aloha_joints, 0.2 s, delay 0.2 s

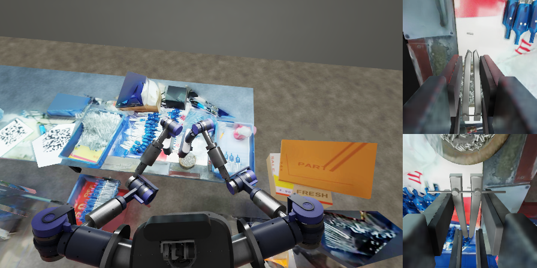R joints 147 -103 -92 -56 12 99 132, 534 45 119, 7 34 -94, -98 19 0, 24. L joints 31 113 -79 -56 1 116 -119, 544 97 127, 0 0 -100, 98 -19 0, 15. Camera -88 -45 1320, 53 -4 -85, -4 -100 2
[0.546, 1.967, -1.387, -0.977, 0.013, 2.028, -2.077, 0.17, 2.557, -1.797, -1.603, -0.970, 0.218, 1.723, 2.295, 0.27]

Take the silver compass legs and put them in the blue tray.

[0.547, 1.966, -1.387, -0.978, 0.011, 2.026, -2.075, 0.55, 2.559, -1.791, -1.614, -0.969, 0.230, 1.723, 2.297, 0.00]
